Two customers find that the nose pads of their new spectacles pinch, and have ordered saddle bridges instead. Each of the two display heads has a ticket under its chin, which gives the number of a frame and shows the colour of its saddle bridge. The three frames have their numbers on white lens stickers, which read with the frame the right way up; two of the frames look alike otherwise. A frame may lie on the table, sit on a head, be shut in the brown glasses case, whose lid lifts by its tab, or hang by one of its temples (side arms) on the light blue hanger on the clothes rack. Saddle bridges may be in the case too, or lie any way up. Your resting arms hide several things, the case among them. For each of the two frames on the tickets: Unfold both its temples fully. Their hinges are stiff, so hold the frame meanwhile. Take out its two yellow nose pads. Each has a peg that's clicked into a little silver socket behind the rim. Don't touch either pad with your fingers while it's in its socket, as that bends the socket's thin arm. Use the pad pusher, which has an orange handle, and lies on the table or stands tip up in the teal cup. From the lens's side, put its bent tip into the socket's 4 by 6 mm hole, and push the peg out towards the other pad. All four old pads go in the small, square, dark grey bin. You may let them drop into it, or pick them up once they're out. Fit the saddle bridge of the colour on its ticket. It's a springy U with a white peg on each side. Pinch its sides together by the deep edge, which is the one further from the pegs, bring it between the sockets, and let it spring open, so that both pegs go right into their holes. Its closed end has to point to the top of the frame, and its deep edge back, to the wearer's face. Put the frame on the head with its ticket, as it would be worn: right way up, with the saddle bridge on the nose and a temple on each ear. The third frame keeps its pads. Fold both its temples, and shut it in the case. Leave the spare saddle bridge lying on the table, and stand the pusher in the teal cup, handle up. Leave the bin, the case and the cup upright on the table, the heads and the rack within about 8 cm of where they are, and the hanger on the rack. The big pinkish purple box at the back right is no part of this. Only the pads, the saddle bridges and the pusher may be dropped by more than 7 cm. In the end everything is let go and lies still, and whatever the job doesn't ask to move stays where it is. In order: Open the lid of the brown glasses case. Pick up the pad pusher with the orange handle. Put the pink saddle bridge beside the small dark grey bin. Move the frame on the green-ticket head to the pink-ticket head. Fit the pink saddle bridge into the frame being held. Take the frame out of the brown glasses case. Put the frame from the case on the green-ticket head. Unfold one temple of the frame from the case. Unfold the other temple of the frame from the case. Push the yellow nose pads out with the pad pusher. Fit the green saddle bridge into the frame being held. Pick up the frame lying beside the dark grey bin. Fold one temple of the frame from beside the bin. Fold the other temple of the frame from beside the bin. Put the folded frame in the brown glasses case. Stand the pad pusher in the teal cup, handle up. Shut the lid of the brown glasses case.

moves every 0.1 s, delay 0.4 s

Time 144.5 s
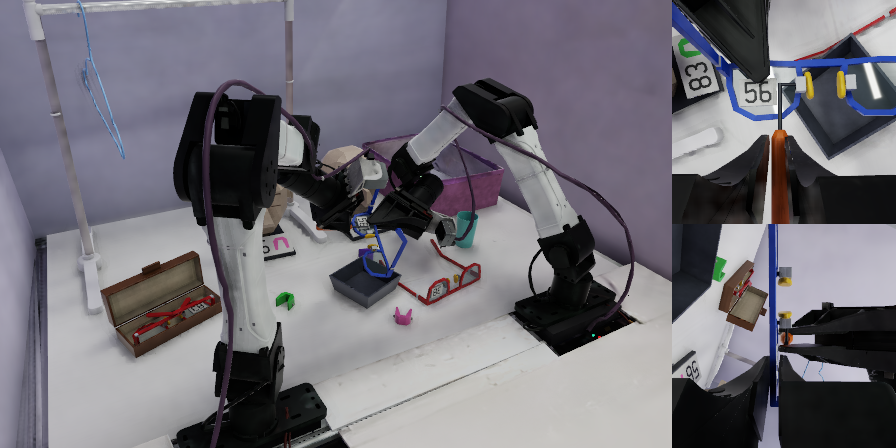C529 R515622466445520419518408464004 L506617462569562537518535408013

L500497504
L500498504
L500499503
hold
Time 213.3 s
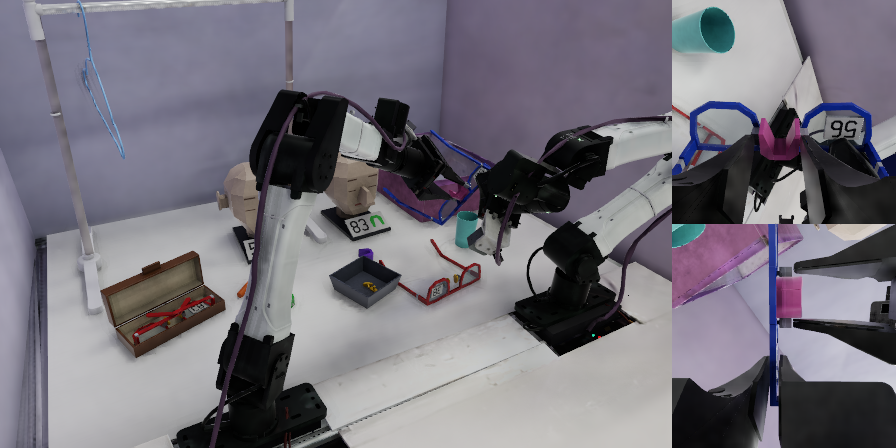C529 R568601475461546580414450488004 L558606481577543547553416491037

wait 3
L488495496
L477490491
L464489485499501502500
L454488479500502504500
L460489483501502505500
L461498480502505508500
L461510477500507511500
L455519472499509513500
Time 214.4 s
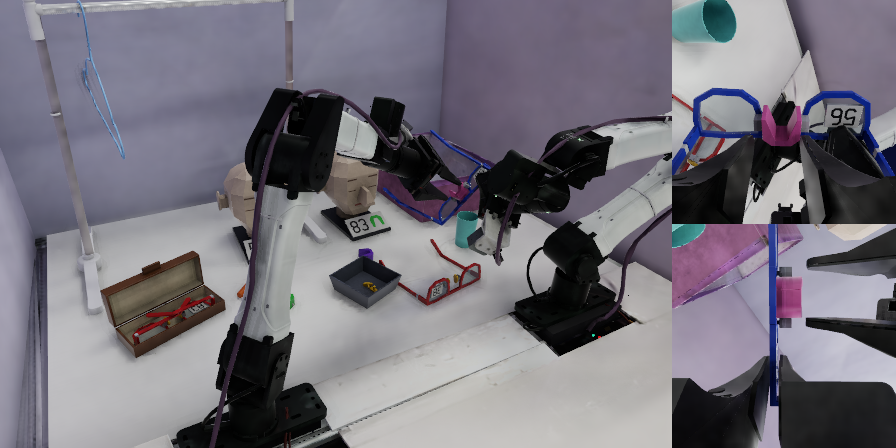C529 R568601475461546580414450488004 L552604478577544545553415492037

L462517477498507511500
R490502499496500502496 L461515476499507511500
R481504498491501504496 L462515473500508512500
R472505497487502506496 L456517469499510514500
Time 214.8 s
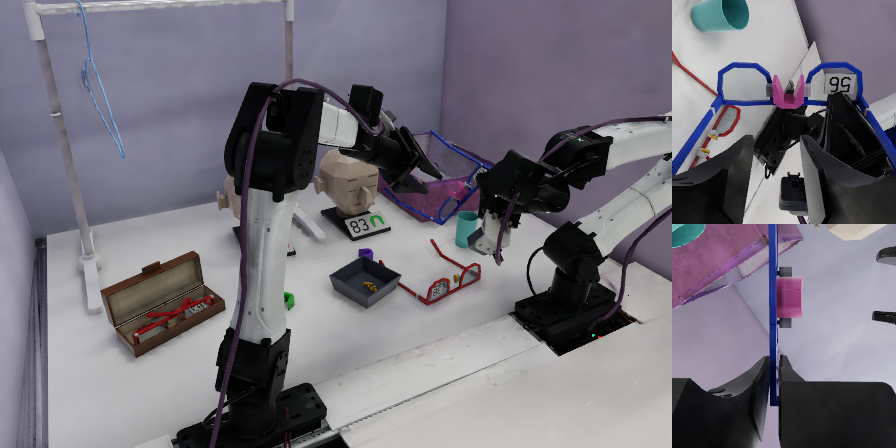C529 R568601475461546580414450488004 L542602474576548543558419489037

R475501497489501506496 L463514474499508511500
R471499495488501509496 L462514474499508511483
R469499495486501511496 L462516472499509512483
R465500495484502513496 L456517468499510513487
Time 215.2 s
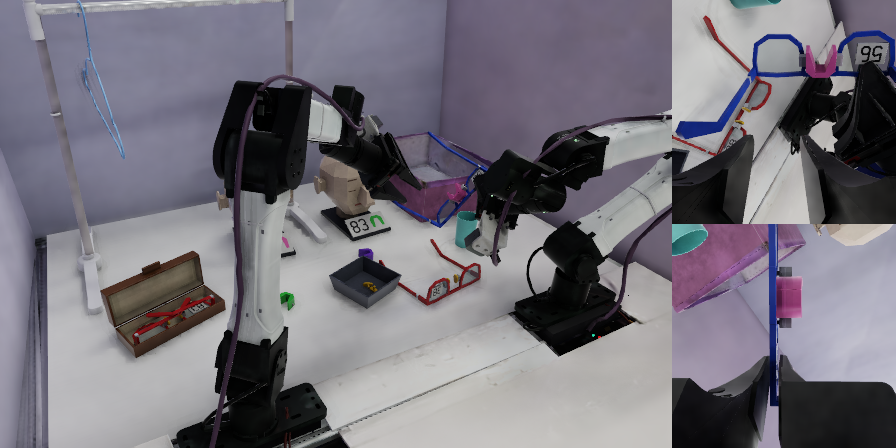C529 R566603475464551578414450492004 L532604470573556539564425486037

R471499496487502512496 L464514473498508510500
R470500494486502512496 L463515471498508511500
R468499494485502513496 L462516469497509511500
R463498494483503514496 L456518466497510513500
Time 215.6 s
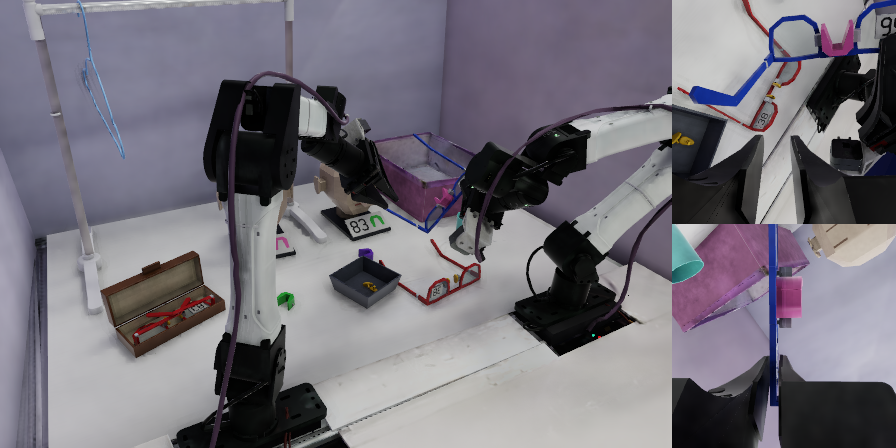C529 R559605474464558573415447499004 L521607466569563535571432482021

R470497495486503513496 L464514472498508510500
R470499494486502513496 L463515470498508511500
R469500494485502513496 L462517468497509512500
R464497495483504514496 L455520466497510514500
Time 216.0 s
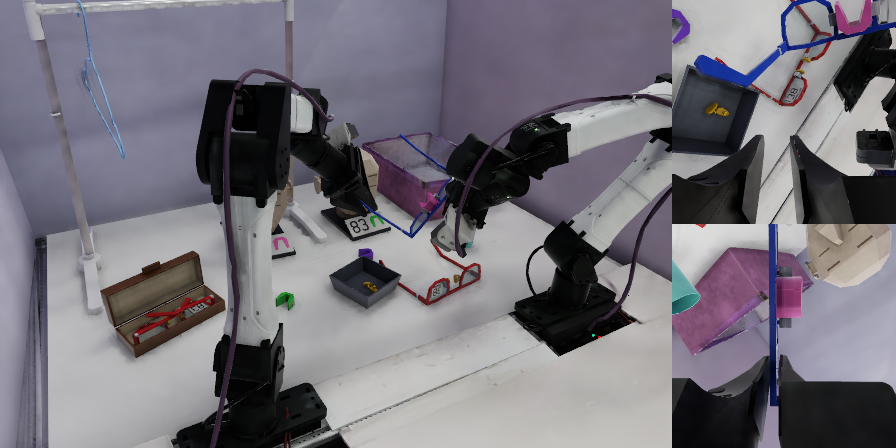C529 R551606473462564567418443508004 L511609462565569531576438478021

R469496495486503513496 L462517472497507512500
R468497494485502513496 L461517470497508513500
R468498493484502513496 L461517467496509514500
R462498493483503514496 L454519465496509515500
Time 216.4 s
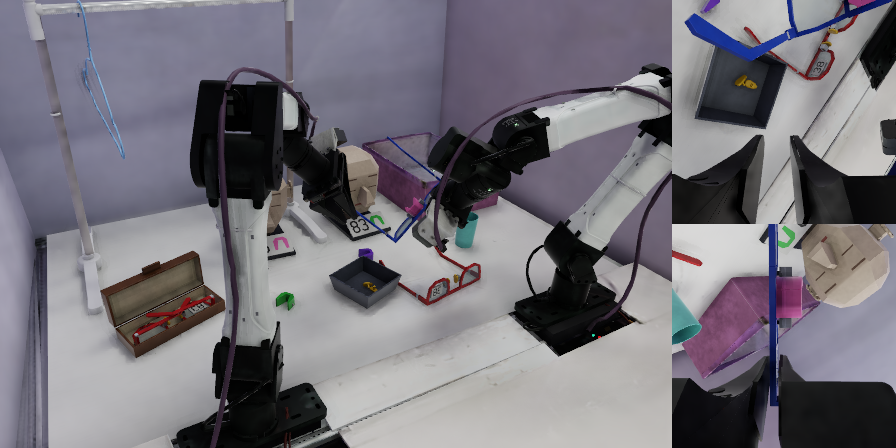C529 R544609472461570560421441518004 L502611457562574527579445472021

R467496494486503512496 L462516469496507512500
R467496493486502513496 L462517468496507512500
R466496493485503513496 L461516467496509513500
R461496493483503514496 L455518464496509515500
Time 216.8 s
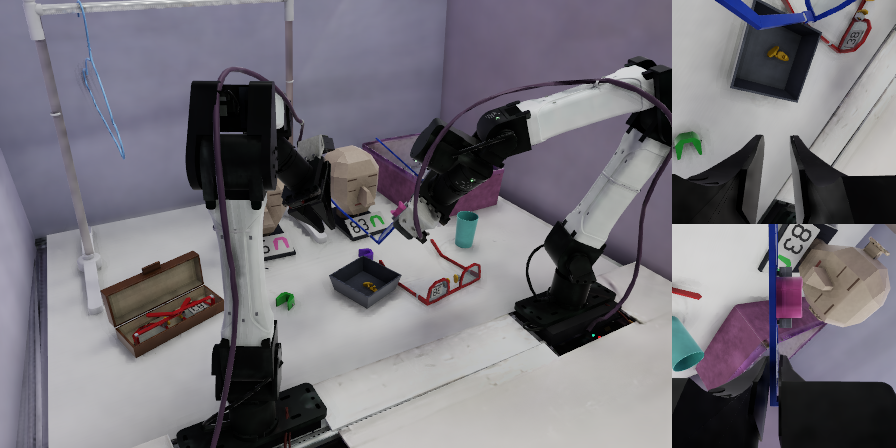C529 R537610472459575552425440528004 L491613453555580524582453467021

R467495494486503513496 L463514469496507512500
R466495493485502513496 L464515468495508512500
R465495493484503514496 L463515467495509513500
R459495493482503514496 L456517463495510514500
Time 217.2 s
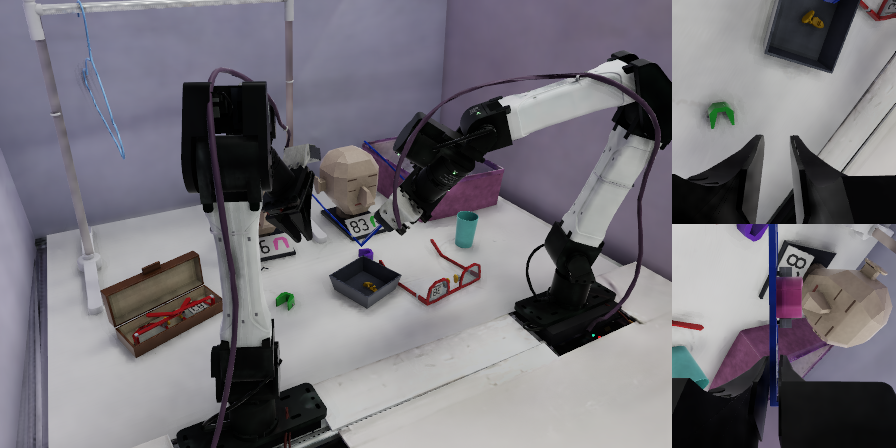C529 R529612470457578545430439538004 L481616448548585522585461463021

R466494494486502513496 L464514467494508511500
R466494492486502513496 L465513467494509512500
R464493492485502513496 L464514467495509512500
R458493492483503515496 L458517463494510514500
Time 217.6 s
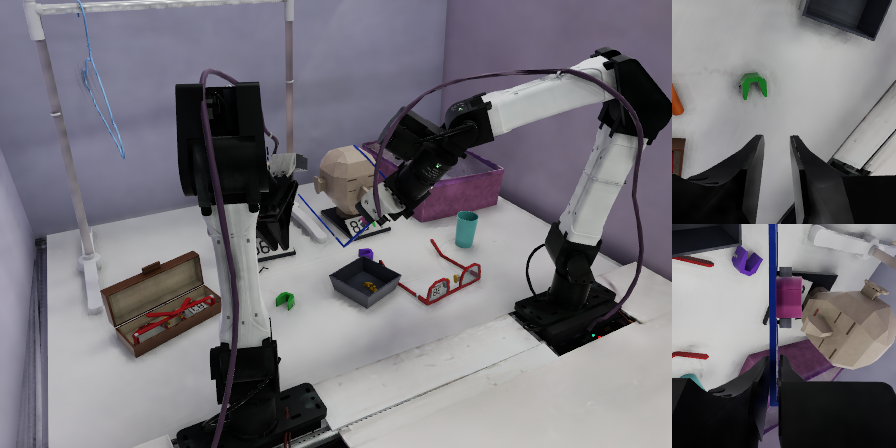C529 R521614470453581536435441548004 L471619444540589520586470459021

R464492494486502513496 L466514466494507511500
R465492493485502513496 L466513467494508511500
R463491492484502514496 L465513467494509512500
R457491492482503515496 L458515463494510513500
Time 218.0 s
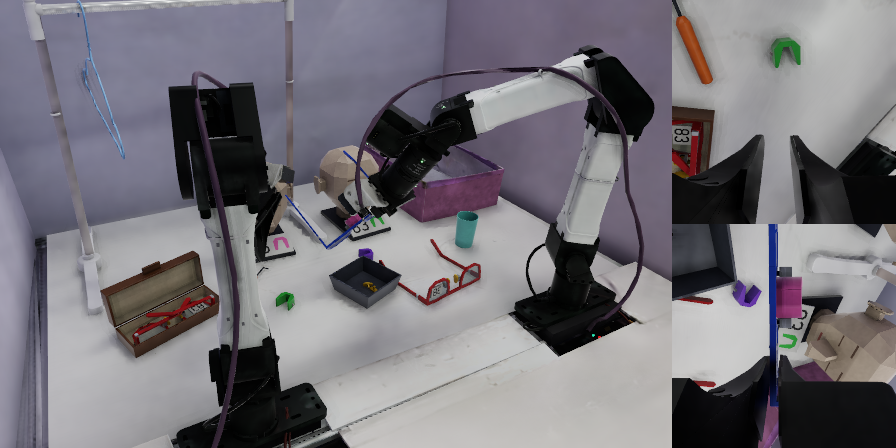C529 R514616468450582528440444557004 L460622439532593517586479454021

R464491493486502513496 L467512468494508511500
R464491492486502513496 L467512470495509511500
R462490491485502514496 L465513471496510512500
R456489492483503515496 L459516468495510513500
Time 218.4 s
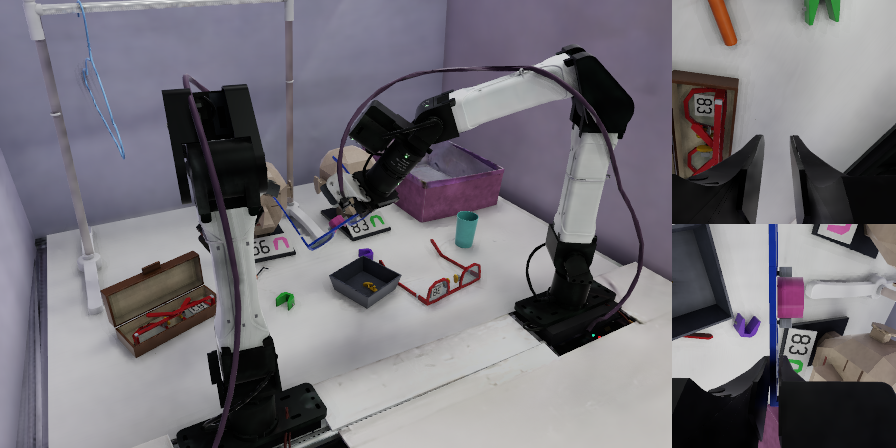C529 R506617468446582520446448566004 L450625434523596515585487450021

R463488494486502513496 L467513471495508510500
R463488494485502514496 L467512473495509511500
R462488494484501514496 L466513473496510512500
R457488494483502515496 L463514469495510512500
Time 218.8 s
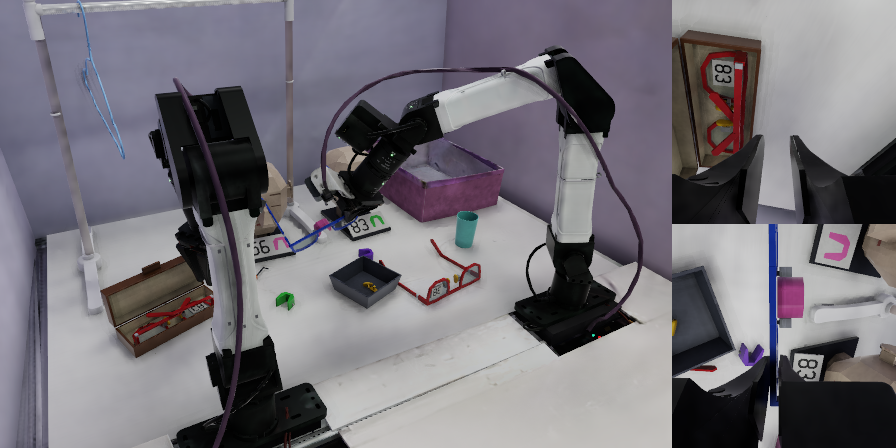C529 R499619466442581513451453574004 L440627428515598513583495445021

R461487495486501514496 L469512472495508510500
R468486498489500512496 L473510476495508509500
R474483501492499511496 L478510479496508508500
R475481505494499510496 L481510478495507507500
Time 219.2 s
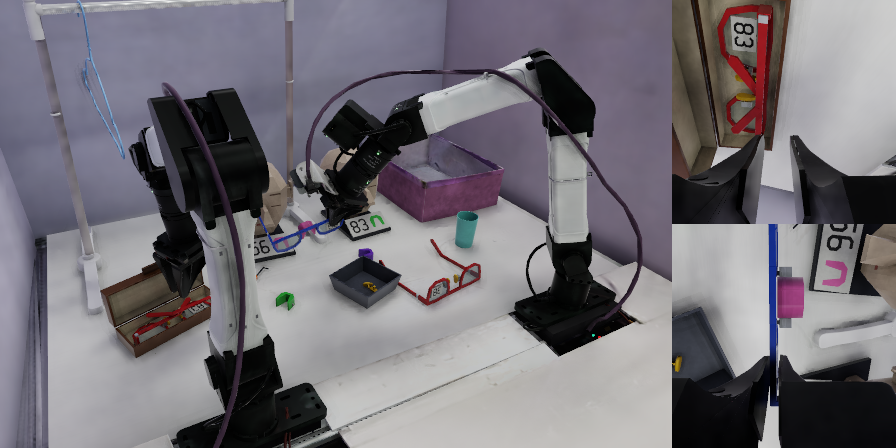C529 R491621466438578506457460581004 L430630424506599512580503440021

R477482506495499510496 L483509478495506507500
R480484503496498509496 L487508480495505506500
R482485501496498508496 L490507481495504505500
R483485500496498508496 L492507481495504504500
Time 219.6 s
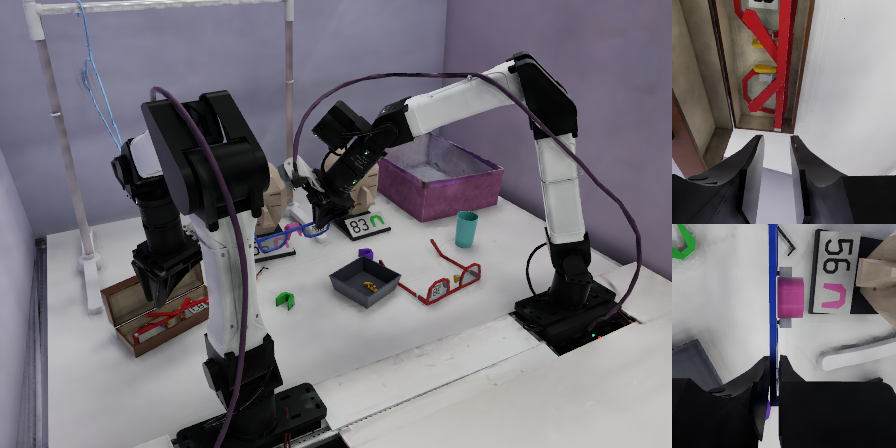C529 R486622467435576501460465585004 L422632421499599512576509436021

R482484501496498508496 L493507481495503503500
R483484501496498508496 L493507480495503503500
R483484502497498508496 L494508480495502502500
R485485500497498507496 L497507482495502502500
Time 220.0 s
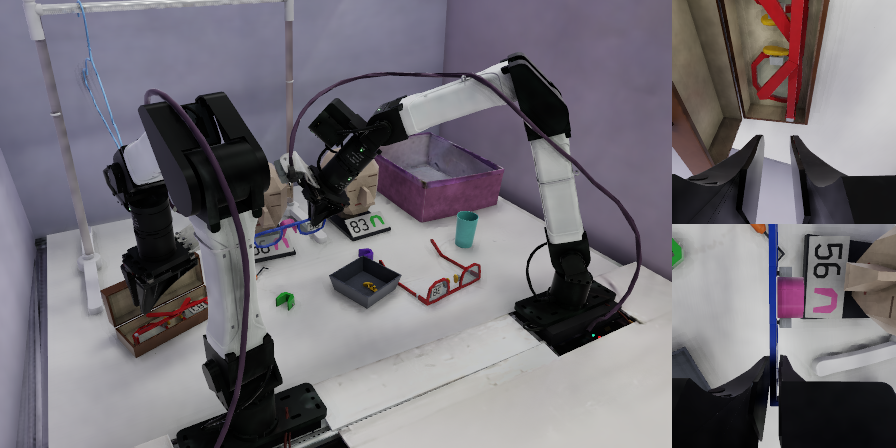C529 R484622469434575500461466586004 L417633419494599513574513433021

R487485498498498507496 L500506483495502501500
R488485498498498507496 L503506484495502500500
R489485497498498506496 L504506484495501500500
R489485497498498506496 L504506484495500500500
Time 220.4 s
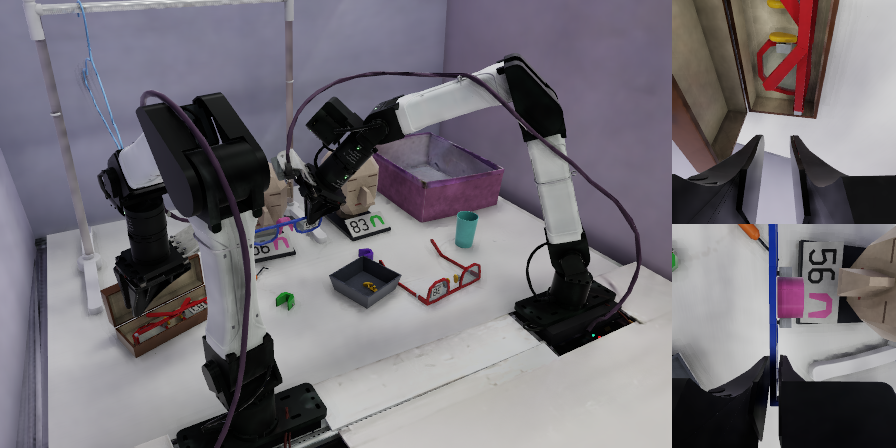C529 R482622470433575499462467586004 L415633418492599513572515432021

R489486498498498506496 L504506484494500500500
R492490498499499505496 L503504486495500499500
R496495499499499503496 L502502490496500499500
R498498499 L503502493
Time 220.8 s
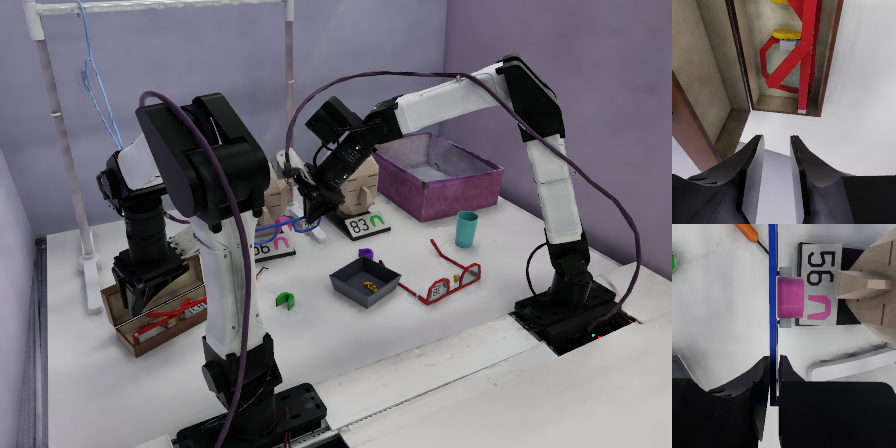C529 R481620470432574499462467586004 L414634418491599513571515431021

L504501495
L503501497
L502500499
hold
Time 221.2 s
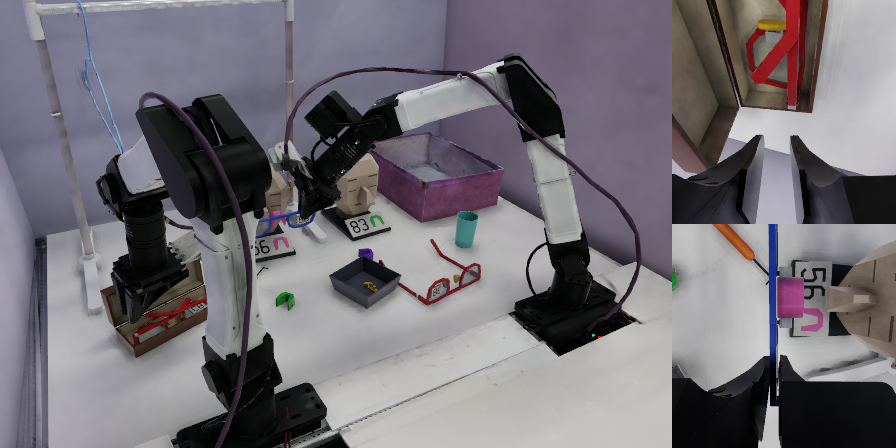C529 R479618470429571497462466586004 L414635415490599510571514431021

hold
hold
hold
hold
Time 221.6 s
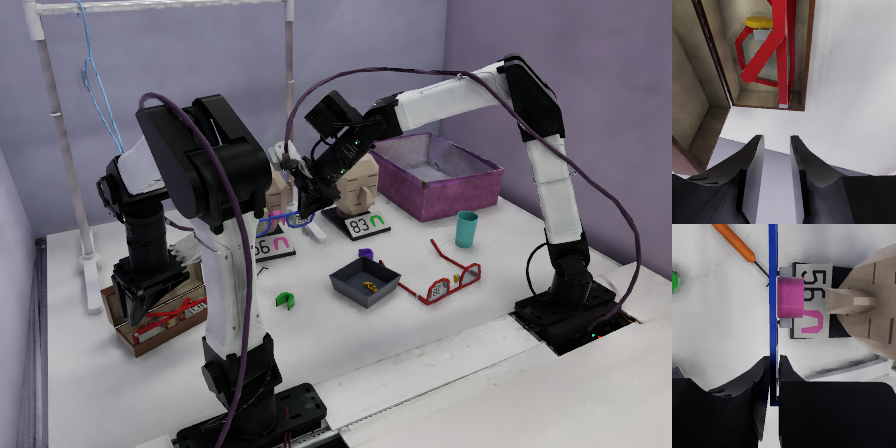C529 R479618470429571496462467586004 L415635414491599508571512431021

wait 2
R497498507500501501496
R493496514500502502496
R490497522
R487500528
R487506528
R489510526498498498496
R492512521496497497496
R494513516495496496496
R496513512494496495496
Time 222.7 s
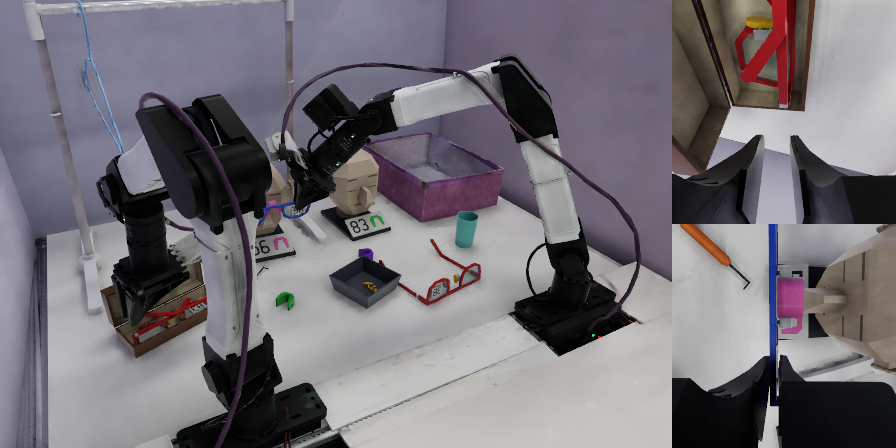C529 R475616478426568500468465588004 L415635414491599508571512431021

R497513510494495494496
R498514508493495494496
R500514506492495494496
R503514503493496494496
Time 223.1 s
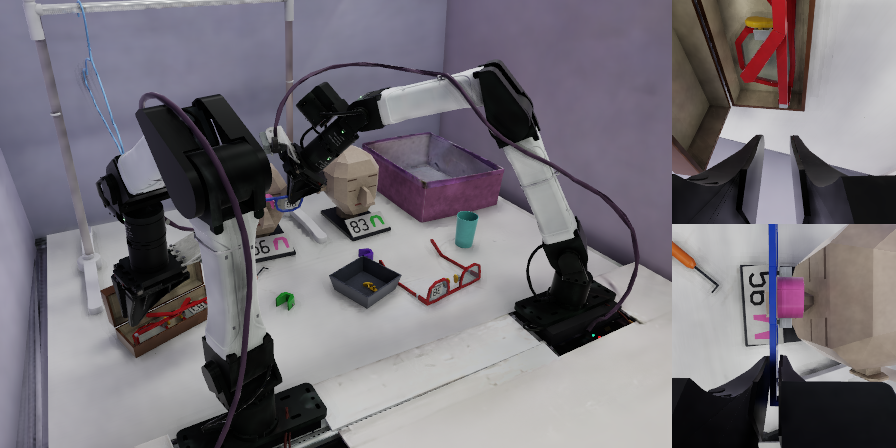C529 R471618487426568498469468589004 L415635414491599508571512431021

R503514502493497493496
R504513504492497493496
R503512505492498494496
R505514505492498494496
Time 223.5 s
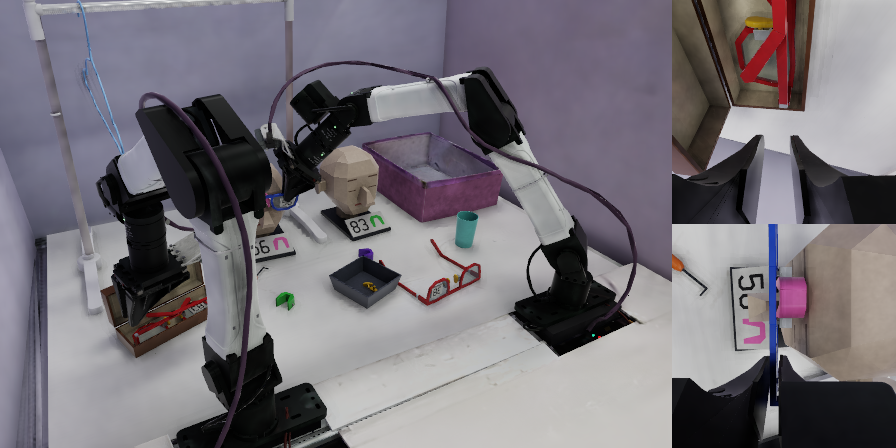C529 R469619490428569492466474590004 L415635414491599508571512431021

R506516505493499493496
R506518505494500493496
R505519505494500493496
R506519504496500494496
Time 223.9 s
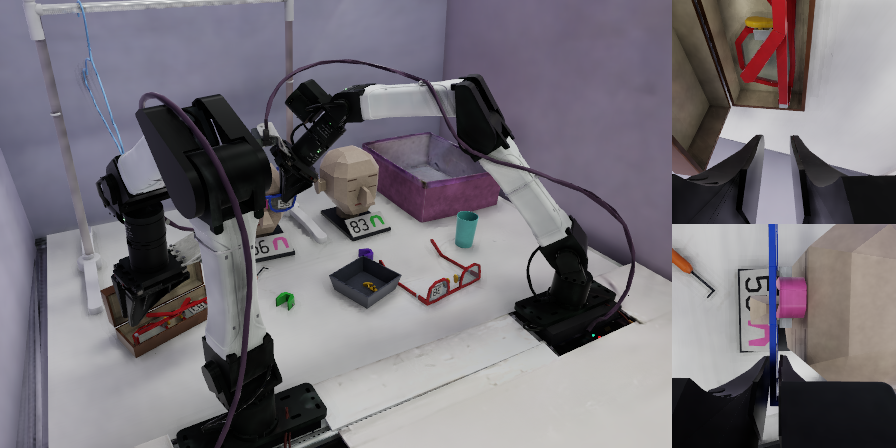C529 R468619491430570486463482591004 L415635414491599508571512431021

R506519504497501494496
R507519504498501495496
R506518504499501495496
R507519504499501495496
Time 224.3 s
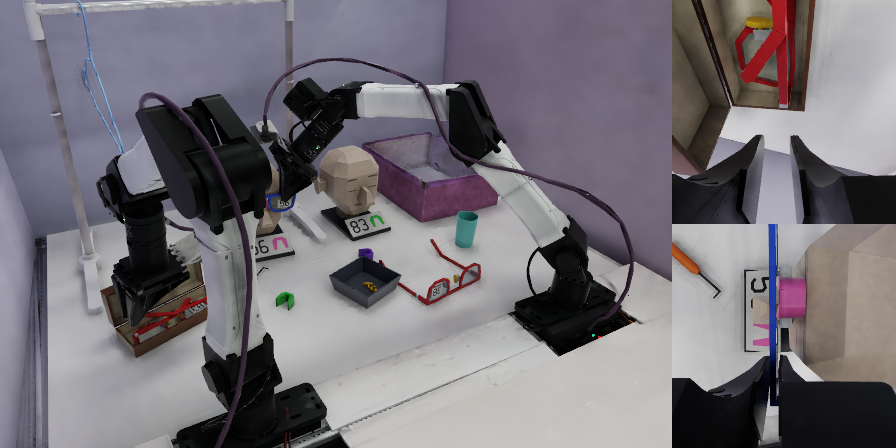C529 R467619491431570481462487592004 L415635414491599508571512431021

R506518504499501495496
R506518504499501495496
R506517503499501495496
R506517503499501495496
R506517503500501495496
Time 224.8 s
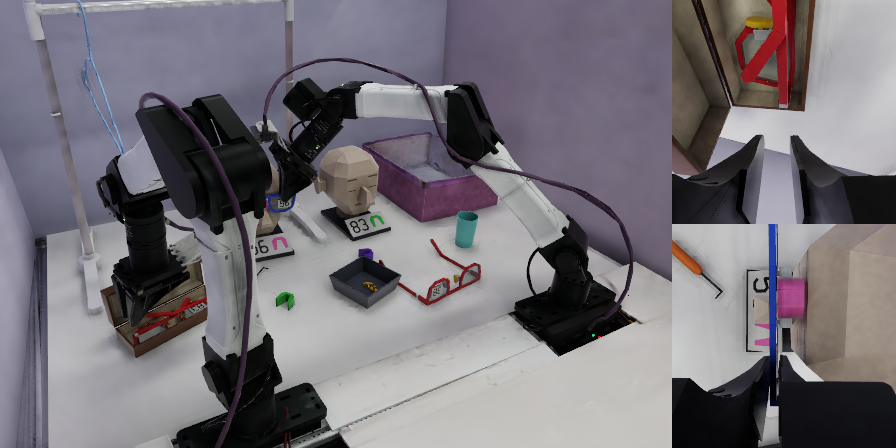C529 R467619491431570480462488592004 L415635414491599508571512431021

R506517503500501495496
R506517503500502495496
R506517503500502495496
R505517503500502495496
R505516503500501495496
R505516503500501495496
R506517503500501495496
R506516503500502495496
R506516503500502496496
R505517503501502495496
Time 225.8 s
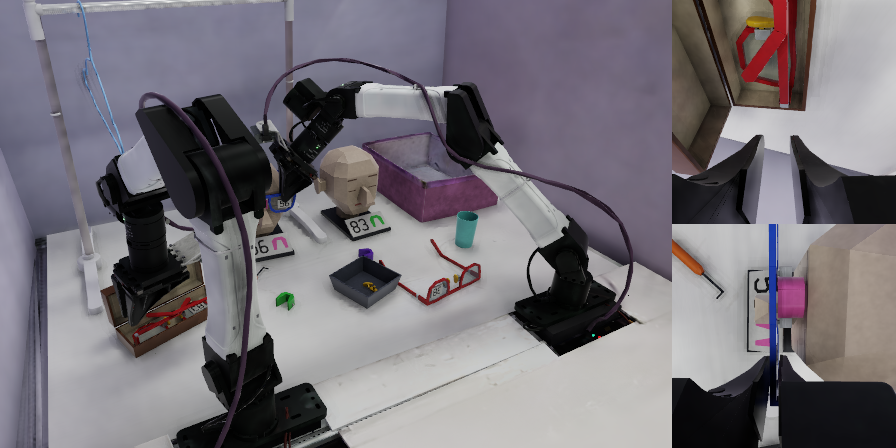C529 R467619491431570479461489592004 L415635414491599508571512431021

R504518504501503494496
R504518504501503494496
R504518504501503494496
R505517504501503494496
R505517503501503494496
R505517503501503494496
R505517504502503494496
